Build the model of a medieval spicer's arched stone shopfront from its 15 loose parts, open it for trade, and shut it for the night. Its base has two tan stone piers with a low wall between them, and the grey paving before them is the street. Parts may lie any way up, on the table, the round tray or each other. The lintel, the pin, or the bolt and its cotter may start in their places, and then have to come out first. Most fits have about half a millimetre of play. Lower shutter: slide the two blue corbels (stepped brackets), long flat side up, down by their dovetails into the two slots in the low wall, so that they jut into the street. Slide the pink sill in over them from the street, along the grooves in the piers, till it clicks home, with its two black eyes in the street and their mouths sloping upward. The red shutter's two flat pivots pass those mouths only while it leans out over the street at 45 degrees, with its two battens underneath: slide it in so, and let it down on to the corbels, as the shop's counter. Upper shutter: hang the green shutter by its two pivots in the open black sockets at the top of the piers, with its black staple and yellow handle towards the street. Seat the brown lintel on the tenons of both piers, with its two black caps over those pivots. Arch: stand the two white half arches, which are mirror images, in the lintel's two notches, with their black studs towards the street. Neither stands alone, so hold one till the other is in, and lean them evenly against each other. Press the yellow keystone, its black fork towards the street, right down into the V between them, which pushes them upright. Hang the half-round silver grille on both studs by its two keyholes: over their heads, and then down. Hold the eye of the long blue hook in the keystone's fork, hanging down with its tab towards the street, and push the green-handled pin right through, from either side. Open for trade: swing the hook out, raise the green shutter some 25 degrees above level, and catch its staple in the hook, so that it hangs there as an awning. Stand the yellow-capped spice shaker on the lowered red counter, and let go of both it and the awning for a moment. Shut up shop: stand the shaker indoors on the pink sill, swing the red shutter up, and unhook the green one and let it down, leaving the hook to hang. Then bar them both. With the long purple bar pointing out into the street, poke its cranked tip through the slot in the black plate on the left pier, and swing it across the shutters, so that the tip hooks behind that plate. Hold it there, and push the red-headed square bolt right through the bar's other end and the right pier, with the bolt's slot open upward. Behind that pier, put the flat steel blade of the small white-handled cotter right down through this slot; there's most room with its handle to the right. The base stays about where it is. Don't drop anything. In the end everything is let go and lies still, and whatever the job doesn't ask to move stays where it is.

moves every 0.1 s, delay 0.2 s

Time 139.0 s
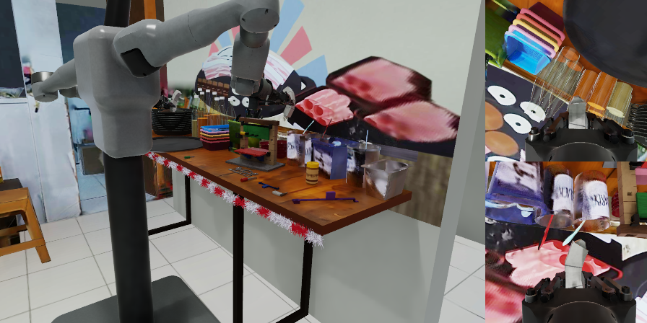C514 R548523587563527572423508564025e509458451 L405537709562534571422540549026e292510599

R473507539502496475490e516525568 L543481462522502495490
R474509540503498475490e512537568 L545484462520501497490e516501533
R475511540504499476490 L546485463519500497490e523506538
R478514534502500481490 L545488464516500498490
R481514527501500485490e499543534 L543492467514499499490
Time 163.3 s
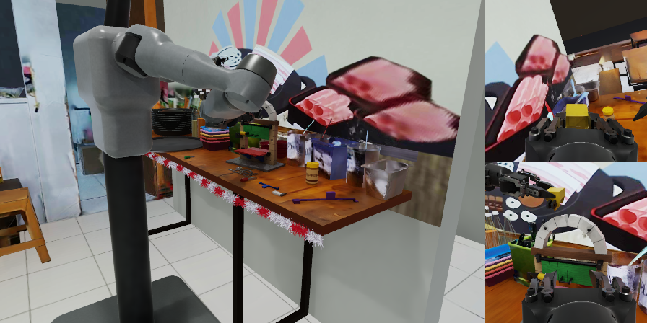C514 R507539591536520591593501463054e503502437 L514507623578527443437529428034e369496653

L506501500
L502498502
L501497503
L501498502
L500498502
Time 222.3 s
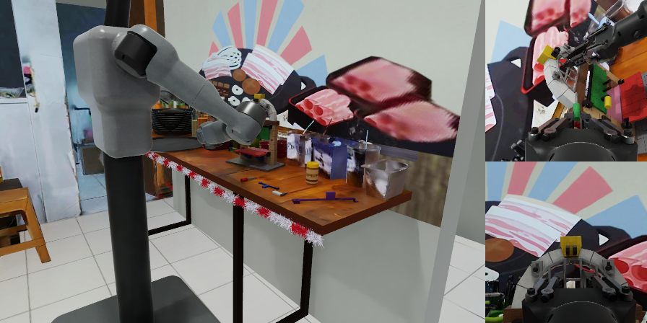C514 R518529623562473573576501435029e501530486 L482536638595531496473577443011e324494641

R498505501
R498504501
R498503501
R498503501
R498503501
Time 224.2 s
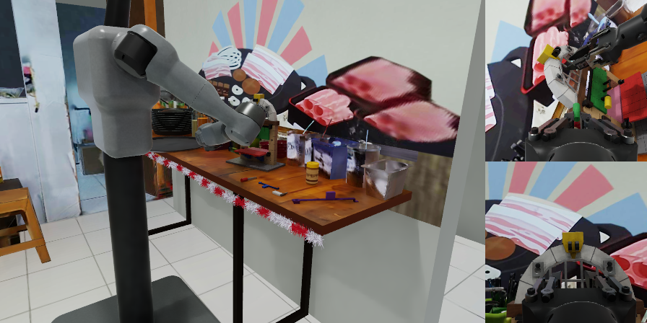C514 R517531623562473574577501436037e501531486 L482536638595531496473577443011e324494641

R496501494
R491504488
R487512477498500502495
R487517469496500503495
R494525458491500507500e498501456
R501531451488500511500e499495446
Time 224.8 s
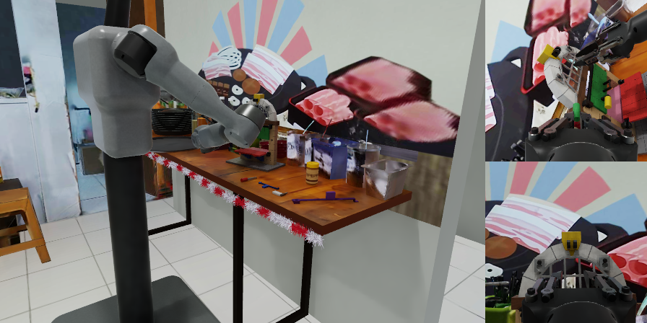C514 R513533617562475574577501436035e500531481 L482536638595531496473577443011e324494641

R506531446488501512500
R507530447487502511500
R506531448487501511500
R504531448487501512500
R506531446487502511500
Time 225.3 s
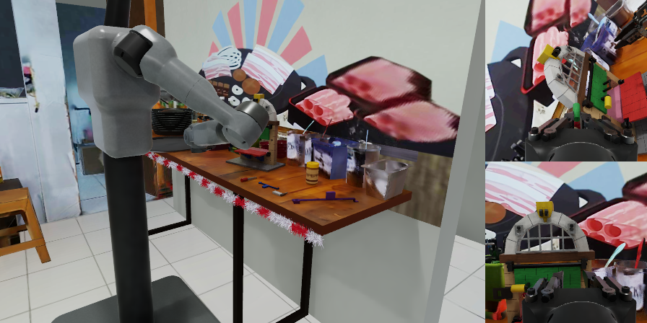C514 R513549595565502576576502435033e500527459 L482536638595531496473577443011e324494641

R505529447487501511500
R506531447486501511500
R507529447487502511500
R507529447487502511500
R507528447487501510500
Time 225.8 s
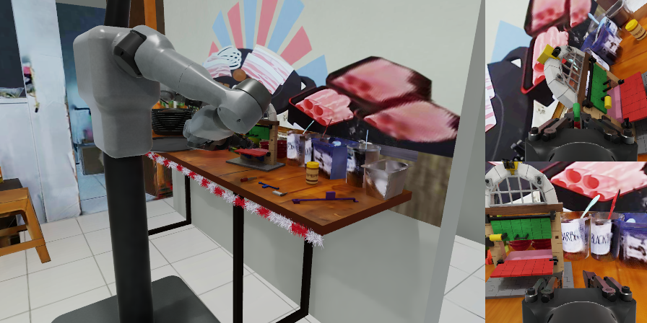C514 R514566570561534571575503434033e499512437 L482536638595531496473577443011e324494641

R507527447487502510500
R508527447487502510500
R507523455489501509500
R509520459490502507500
R508515468493502505500
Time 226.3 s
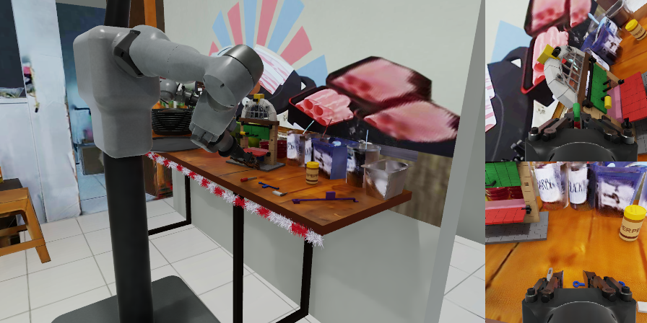C514 R514582546552561560574504433033e493496422 L482536638595531496473577443011e324494641

R507511475494502504500
R505505485497501502500
R505499496
R504498499
R502499499
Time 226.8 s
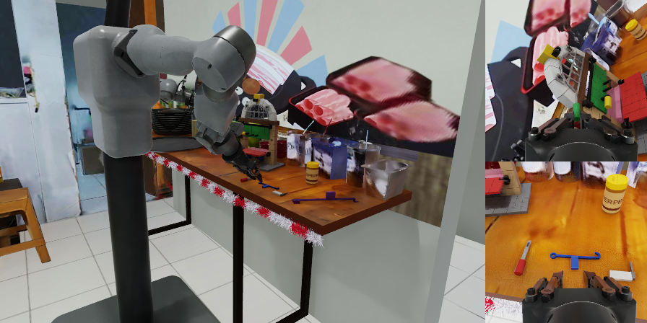C514 R516588533547571553572503431033e489489417 L482536638595531496473577443011e324494641

R502498500
R502498500
R502499500
R502499500
R502499500
R502498500
R501498500
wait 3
R506505504
R510511508499501499500
R510513509
R506510510
R506508507
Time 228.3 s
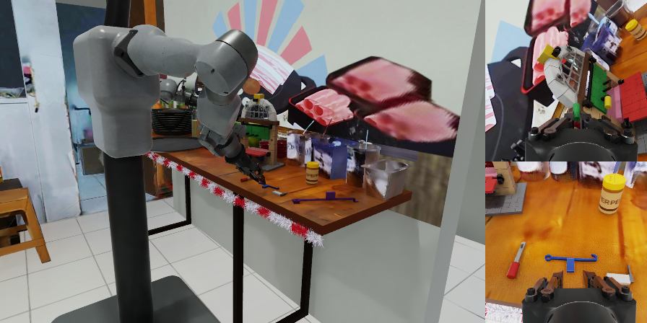C514 R519591535549571552572501430033e490491418 L482536638595531496473577443011e324494641

R504505505
R503504504
R503504504
R504504505
R504504505
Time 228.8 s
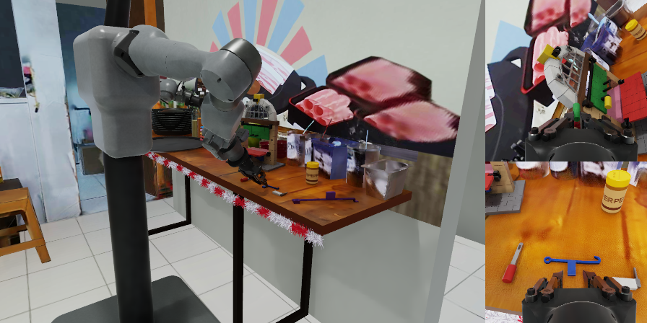C514 R521594537549571551572501430033e492495421 L482536638595531496473577443011e324494641

R502503504
R502503503
R502503502
R501502502500500500467
R500500501500500500467
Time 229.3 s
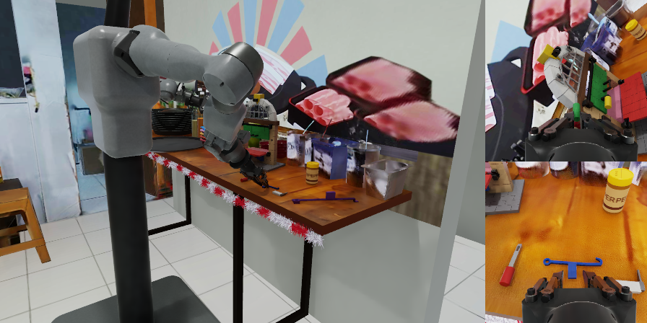C514 R522596538549571552572501430033e493496422 L482536638595531496473577443011e324494641

R500500501500500500478
R501500500500500500488
R501500500500500500488
R501500500500500500488
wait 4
R500492500 L511492496502505498490
R500484500 L522484492505509496490
R500473503 L529476492506510495490
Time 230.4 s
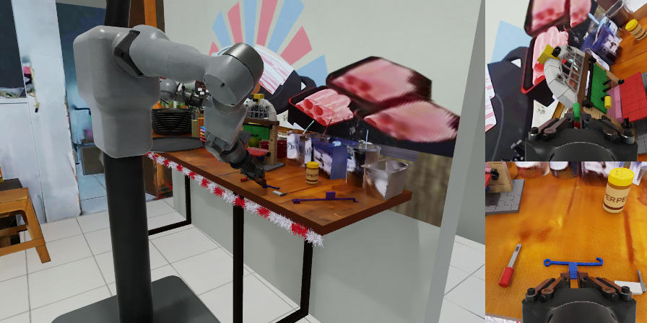C514 R523596539548571551572501430013e493496422 L482536637595531495472578444011e325495641

R500468503501500500490 L530476492506509495490
R497465518505500506490 L527478495505507496490
R495465530508500512490 L522482495504506497490
R496461542511500515490 L518484496504505497490
R496461546512500517490 L516486496504504498490
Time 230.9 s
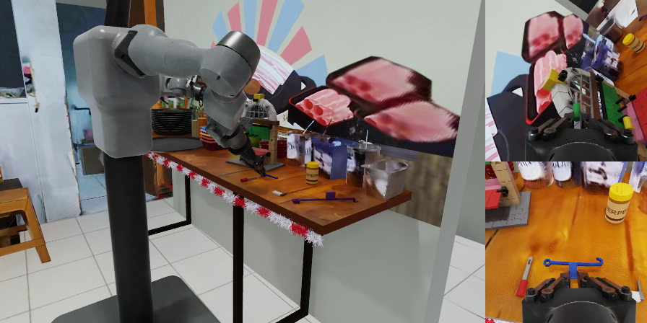C514 R520584543543573553571509430013e492492420 L495527633595526482469584456011e335504644

R497461549514500518490 L513489497503503499490
R496461549515500518490 L511491497502502499490
R496463547515500519490 L506495498
R495465546516500519490 L502498498
R496467545516501518490
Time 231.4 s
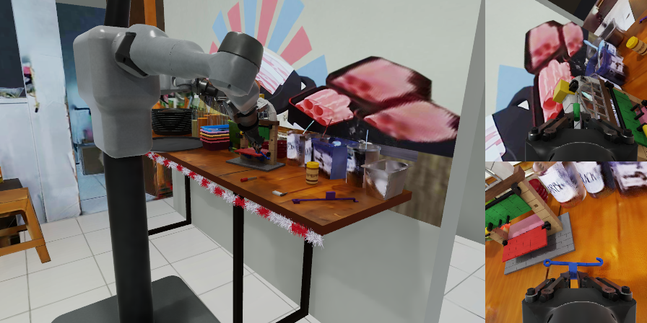C514 R516567565517569570561548437013e495493424 L501522631594525478469587462011e342508645

R494469543516501519490
R493469542517501519490
R494471541517501518490e511507518
R493475539517501519490e511510520
R493475539517501518490
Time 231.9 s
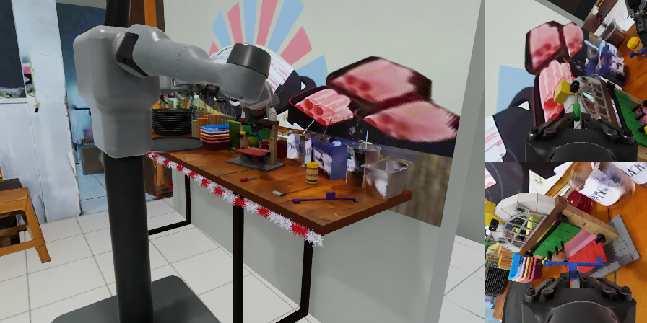C514 R512549587498548588537582456013e500497431 L502522631595525478469587463011e343508646

R493476538517502518490
R491477537517502518490
R492484529513501514490
R493490522509501510490
R495493515507501507490
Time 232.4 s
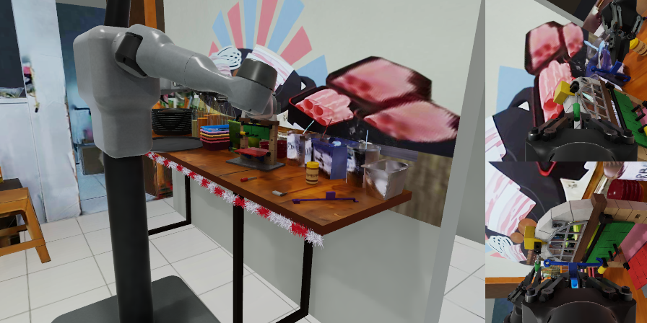C514 R509535605490516598507598484013e504504441 L502522631594525478469587463011e343508646

R495494512506500506490
R497499507502500503490e497513505
R498501503e497509502
R498501501
R497502500
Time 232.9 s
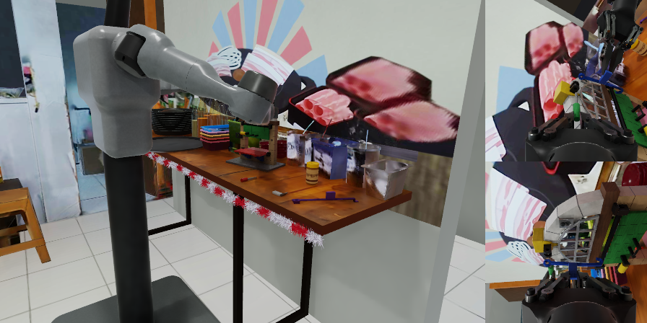C514 R508532612490506599497600494013e504510446 L502522631594525478469587463011e343508646

R497502500
R497501500
R497501500
R498501500
R498501500
R498501500
R498502500
R498502500
R498501500
R498501500
R498501500
R499501503500500501490
R500501505500501502490
R502500506
R501500505500500502490
R501500503e497509502
Re497509501
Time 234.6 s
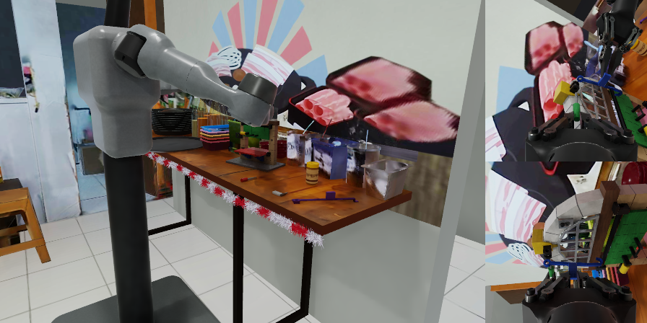C514 R508532613491506599495600494013e504512447 L502522631594525478469587463011e343508646

hold
R499503500
R499502500
hold
hold
